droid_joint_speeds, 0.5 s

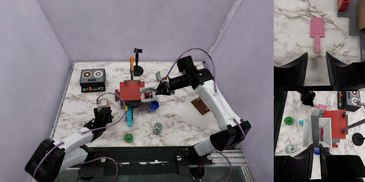R joints 21 86 96 -67 -51 -67, 273 -78 305, 3 85 -52, 97 11 23, 12. L joints -33 62 17 4 -31 -24, 262 229 53, 82 8 -56, 10 -100 0, 43. Camera -158 45 954, 56 -2 -83, -2 -100 2

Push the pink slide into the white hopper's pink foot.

[0.00, -0.01, -0.02, 0.01, -0.01, 0.00, 1.00, 0.00, 0.00, 0.00, 0.00, 0.00, 0.00, 0.52]
